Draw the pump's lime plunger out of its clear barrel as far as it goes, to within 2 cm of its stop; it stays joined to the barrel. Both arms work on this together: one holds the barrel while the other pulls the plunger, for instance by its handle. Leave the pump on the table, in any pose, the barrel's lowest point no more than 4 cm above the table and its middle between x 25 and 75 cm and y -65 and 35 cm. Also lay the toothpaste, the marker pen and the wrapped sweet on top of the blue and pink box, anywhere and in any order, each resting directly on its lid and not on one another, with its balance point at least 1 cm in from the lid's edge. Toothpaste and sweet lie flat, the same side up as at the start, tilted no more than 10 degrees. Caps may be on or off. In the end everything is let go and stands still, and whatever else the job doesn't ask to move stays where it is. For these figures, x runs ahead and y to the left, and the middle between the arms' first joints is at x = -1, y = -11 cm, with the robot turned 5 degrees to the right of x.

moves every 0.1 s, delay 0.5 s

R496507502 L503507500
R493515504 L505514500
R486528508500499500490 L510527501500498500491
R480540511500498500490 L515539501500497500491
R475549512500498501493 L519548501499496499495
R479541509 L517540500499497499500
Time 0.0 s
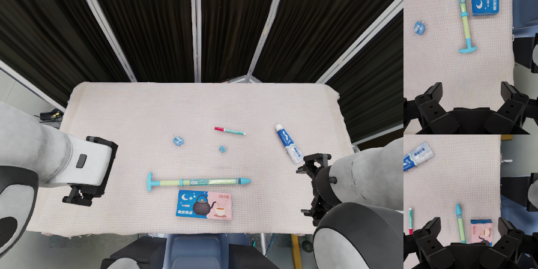C569 R562616250500600499491499400085e553531133 L438617261498600501488501401085e428532142

R479541509499499501492 L518540501499496499494
R478541510500499501492 L518541502499496499493
R476545512500499501500 L520545502499495498495
R479538508 L517538500499496498500
R479540508499499501493 L517539500499496498494
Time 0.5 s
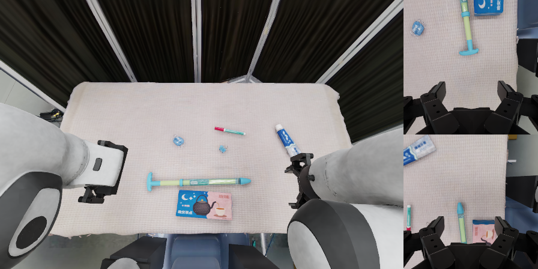C569 R558626253501600500495500400075e553529138 L441626261497600501490501401076e429530146

R478542510500499501493 L518541500499495499494
R476546512 L520545500499495499500
R479538508499500502500 L517538499499496499500
R479540508499499502493 L518540500499496499493
R479539509499499502493 L517539500499495499493
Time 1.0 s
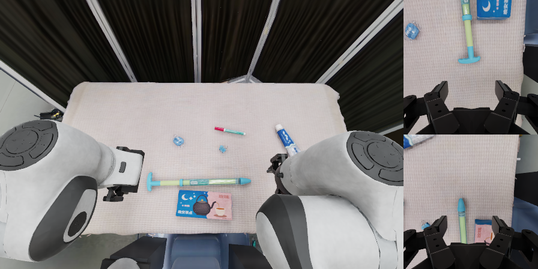C569 R552638256501600500498500400064e554526149 L446639262498600501494501400067e430527154

R480538509500499501495 L517538500499495498500
R480536508 L516536499498496498500
R484529506 L513529499499497499500
R486525506 L511525499499497499500
R488520506 L511521499499497499500
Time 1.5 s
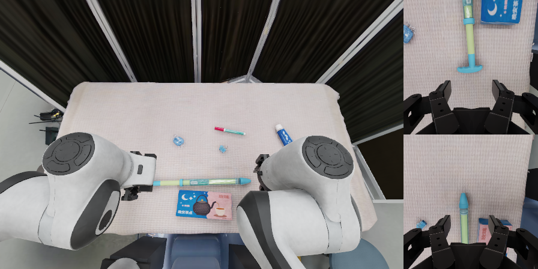C569 R545651260501600500501500400052e553524161 L451651262498600502497501400056e431525164

R489517507 L510519499
R490515507 L509517499
R490515506500500501500 L509516499
R492512505 L508512499
R492512505 L508512499
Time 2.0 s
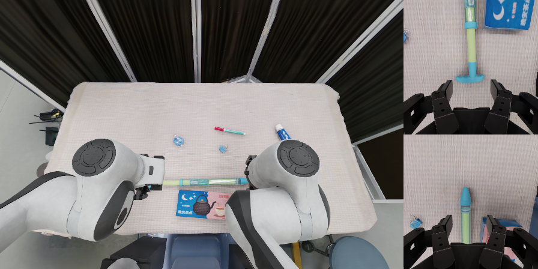C569 R541660262501600500503500400052e553523172 L454660263499600500500500400056e433523174

R492512505 L508512499
R492512505 L508512499
R492510504 L508511499
R493509503 L507509499
R494507503 L506507499
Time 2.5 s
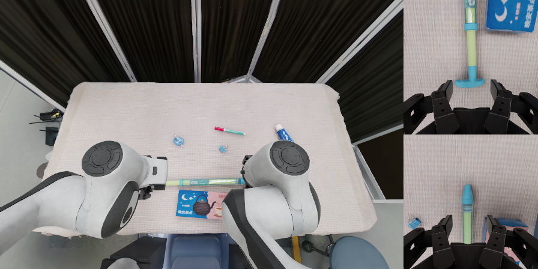C569 R539663263500600500503500400052e552523176 L455663263499600500501500400056e434523178

R495506503 L506506499
R495505503 L506506499
R495505502 L505505499
R496505502 L504504499
R497504501 L502502500
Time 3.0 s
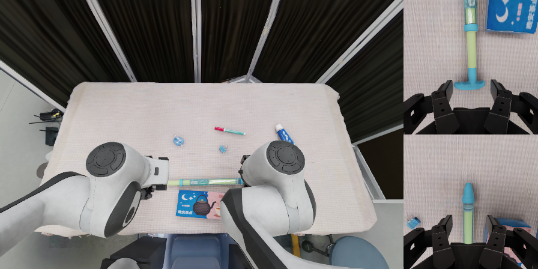C569 R538665263500600500504500400052e552524179 L456665263499600500501500400056e435523180

R499502501
hold
hold
hold
hold
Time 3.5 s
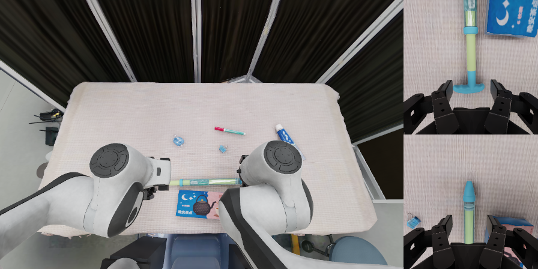C569 R537666264499600500503500400052e552524180 L457666262500600500502500400056e435523181

hold
hold
hold
hold
hold
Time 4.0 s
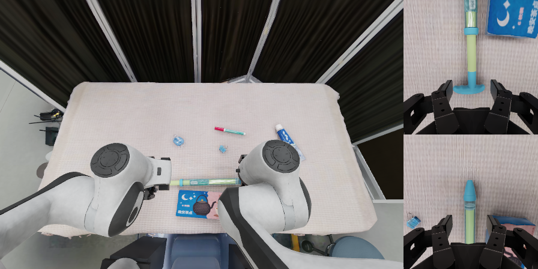C569 R537666264500600500503500400052e552524182 L457666263500600500502500400056e435523183

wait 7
R501506499 L499507499
R501513499 L499514499
R500523499 L498523499
R500532499 L498532500
R500539499 L498538499
R499542500 L497540499
R500534500 L497531500
R500530501 L497528501
R500526503 L497524502
R500524504 L498521504
R499522504 L498519504
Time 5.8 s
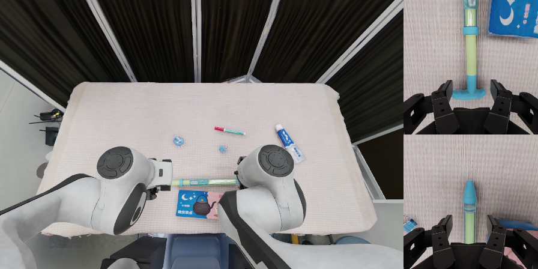C569 R537675264500600501503501400052e552526189 L457675262501600499502499400056e436524192

R499520505 L498517504
R498518505 L498516505
R498518505 L498515505
R498517505 L498514505
R498516504 L498513504
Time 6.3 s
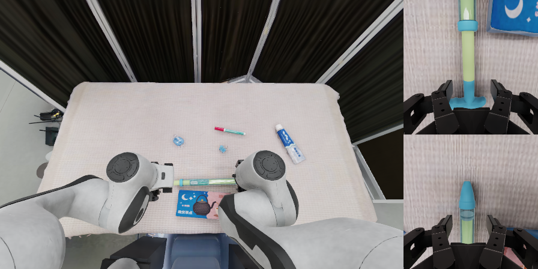C569 R537681263500600500503500400052e552528196 L457682261500600499502499400056e437526201

R498514504 L499510504
R497511504 L499508504
R497509504 L500505504
R497507504 L500504504
R497507504500500500460 L500504504502500500460
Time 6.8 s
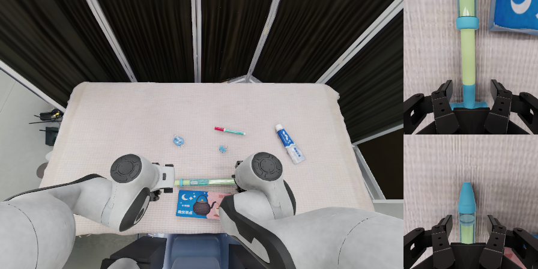C569 R537685263500600500503500400052e552530201 L457686261500600499502499400056e438528206

R497507504500500500460 L500504503502500500460
R497507503500500500460 L500504502501500500460
R498506502499500500461 L501503501500500500460
R499504501500500500470 L501502500500500500468
R500503500500500500474 L501500501500500500478
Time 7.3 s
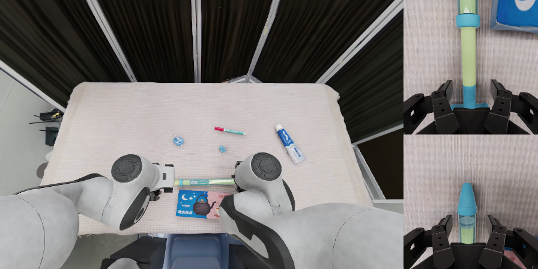C569 R537686264500600500503500400044e551531203 L456687262500600499503499400047e438529208

R500503499499500500474 L501500500500500500481
R500503499499500500474 L501500500500500500481
R500503499 L500500500500500500481
R500503499
R500503499
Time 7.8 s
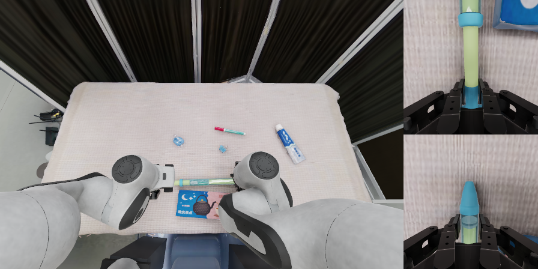C569 R537687264500600500503500400026e551531204 L456688262500600500503500400019e437529209

R500503499
R500503499
R500503499
R500500499 L492498501
R501498499 L485495501
R502497499 L470494502
R503496499499501500490 L456493502500501500490
R504495498 L447492502
R505495497 L443492500
R505495496 L443492499500501500490
R506495495499501500490 L446492498
R507496495 L447492498
R507496495 L448492498
R508496494 L449491498
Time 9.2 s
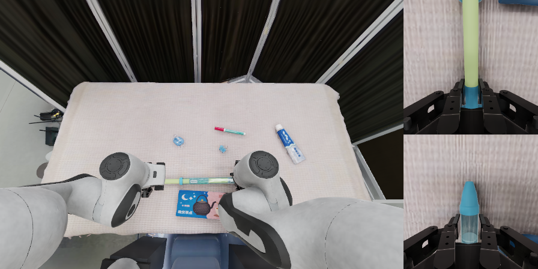C569 R536687265500600501501501400026e551531204 L444688264500600500502500400019e434529210

R508496494 L449492499501501499490
R509496494 L451492500
R509497494499501500490 L455493501
R509497494 L464494501
R509498494 L471496501
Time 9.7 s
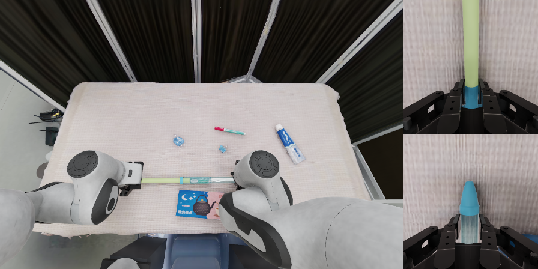C569 R537687266500600501501501400026e551531204 L423688265499600499501499400019e428529210

R508499494 L477498501
R508499494 L480499500
R507499494 L485500500
R507500494 L486500499
R507500494 L487500499499501499490
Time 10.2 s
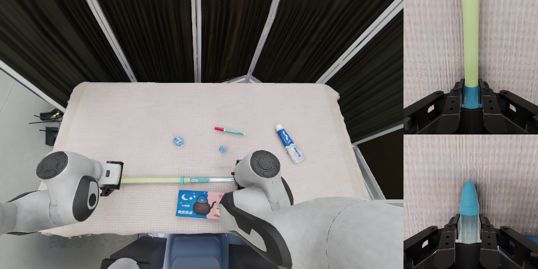C569 R538687266500600501500501400026e551531204 L409687265499600501500501400019e423529209

R507501494 L487501499
R507501494 L487501499
R507502494 L488501499
R507503494 L488501499
R507503494 L491500499
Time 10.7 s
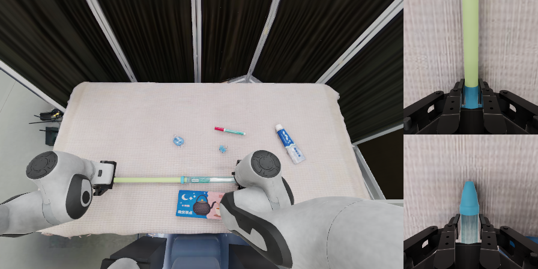C569 R538687266500600501500501400026e551531205 L405687266499600501500501400019e422530210

R507503494 L493500498
R507503494 L495500498
R507503494 L496500498
R507502494499500500520 L497500498499501499521
R507502494499500500520 L497499498499501499521
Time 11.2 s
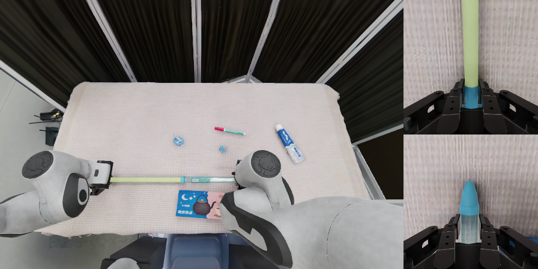C569 R538687266500600501500501400026e551531205 L401688266499600501500501400019e421530211

R507502494499500500520 L497499498499501499521
R506501495499500500512 L498499498499501499512
R504499497
R502497498 L502499499
R501497499 L503499500
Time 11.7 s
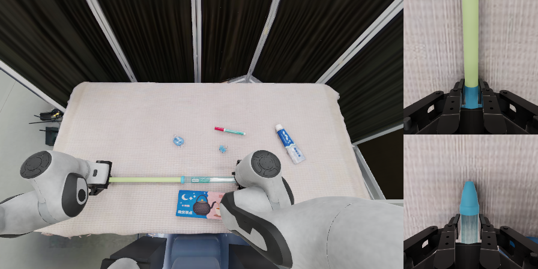C569 R538688265500600501499501400034e551532205 L401688266499600501500501400028e420530211

R500497499 L503498501
R499496499 L502498501
R499496499 L501498500
R499496499
R499497499
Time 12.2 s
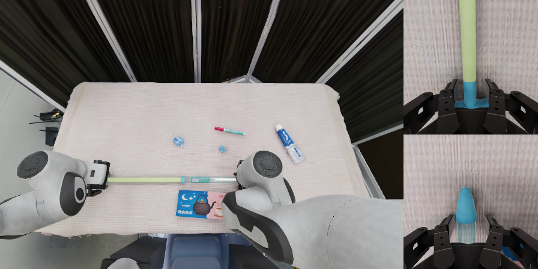C569 R540689264500600499499499400046e552532206 L400688265500600500499500400040e420530211

R500497499
R500498499
hold
hold
hold
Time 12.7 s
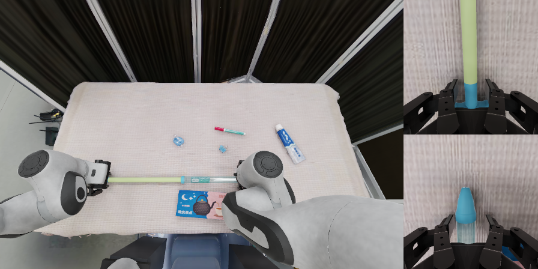C569 R540689264500600500500500400046e552532205 L400688266500600500499500400040e420530211

hold
hold
hold
hold
hold
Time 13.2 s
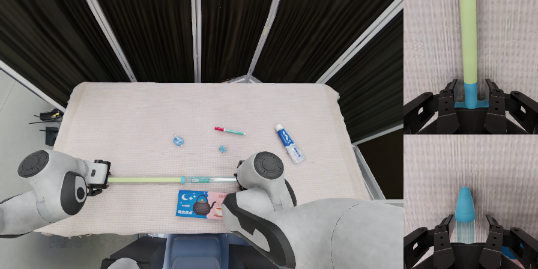C569 R540688264500600500500500400046e552531204 L400688266500600500499500400040e420530211

hold
R500492500 L501492499
R500483500 L501483499
R504465503 L504466502
R508449505 L508451505
R518440511500507500511 L520440511501503500510
R526436517500513500511 L530435517501506501510
R531444521500518499514 L537443520501509501512
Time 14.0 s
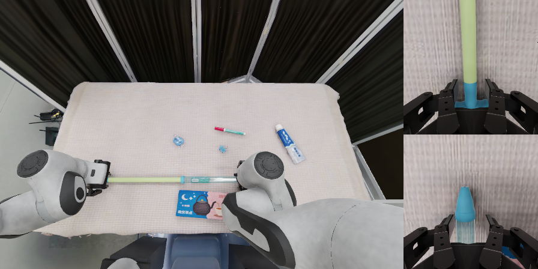C569 R539686264500600500499500400046e552530200 L400686265500600500499500400040e422528206

R533454522499520499506 L539453522501511501506
R532467522499522499511 L536466521501510500508
R530476522498522500506 L533476521500509500505
R529483522498521500509 L531483522500509500507
R529487524498521500505 L531487523500509499505
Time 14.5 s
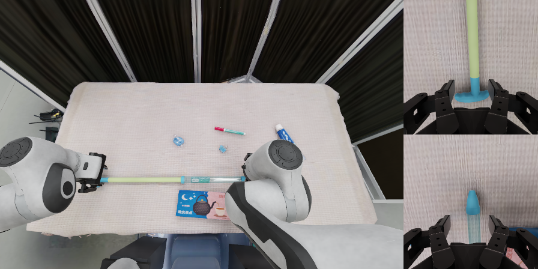C569 R547667270500600501488501401061e554525188 L408666270500600500492500400054e428524192

R529492525498521500511 L533491524499509499507
R530496527497521500506 L534494525499509499505
R531503528497521500505 L535498526499509499506
R532508529497521500500 L535503527499509499500
R532512530497521500500 L535509528499509499500
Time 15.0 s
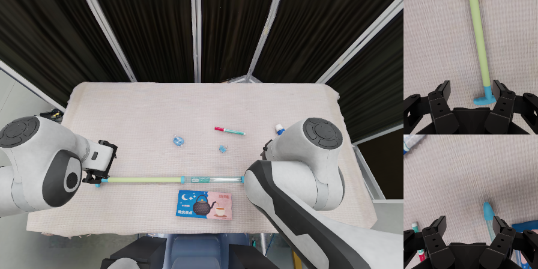C569 R558658277500600502464502407075e556524183 L420657276499600501480500402066e432523183

R532515530496521500500 L535513529498509499500
R532516531496521499500 L535516529498509499500
R532516531496521499500 L535517530499509499500
R532516531497521499500 L534518531499509499500
R533516531497521499500 L534518532500509500500
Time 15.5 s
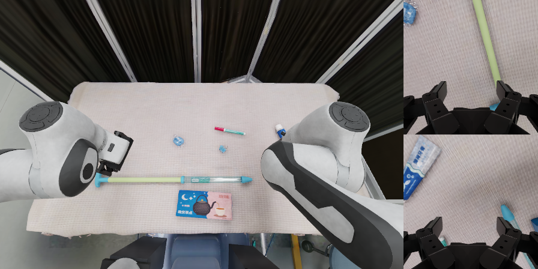C569 R569657285499600503443502418080e558526189 L433655282499600501468501405073e433523186

R534516530497521499500 L534518533500510500500
R534516530497521500500 L533518533500510500500
R536516532497521500500 L536519535501511500500
R538517534497521500500 L539520537501511501500
R540518536497521500500 L541521539501512501500
